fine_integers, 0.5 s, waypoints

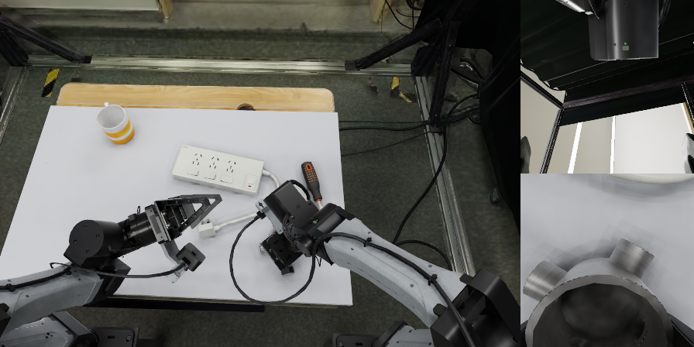R 221 -100 53, 17 20 -97, 66 -75 -4, 72. L 233 46 250, 34 -91 24, 44 -8 -90, 97. Camera 15 -43 832, 43 0 -90, 3 -100 1
22118,-9977,5337,-28028,-10477,-3429,7194,23280,4616,25048,293,16419,-19636,9709

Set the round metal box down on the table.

22365,-11149,4972,-28680,-10499,-3483,5494,23270,4612,25046,307,16425,-19642,9820
